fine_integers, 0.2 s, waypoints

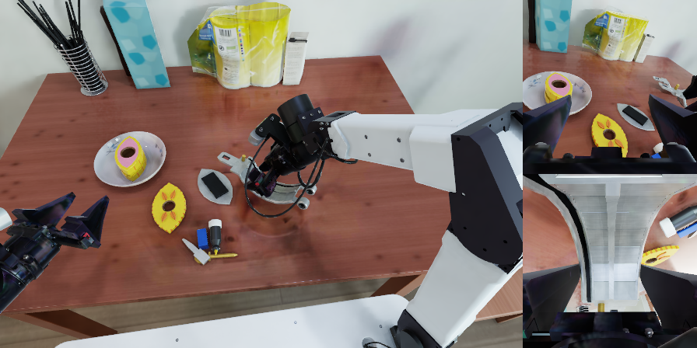R 348 -65 92, 22 60 -77, -82 54 18, 62. L 256 228 194, 89 -41 -19, -36 -90 26, 77. Camera -35 -37 623, 59 -6 -80, -11 -99 0
34786,-6492,9184,-11426,22986,6289,6154,25604,22801,19388,21286,-1741,16561,7675

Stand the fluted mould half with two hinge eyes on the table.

34094,-4670,11389,-11157,22507,9029,2020,25951,19969,19995,20257,-2104,14820,7568
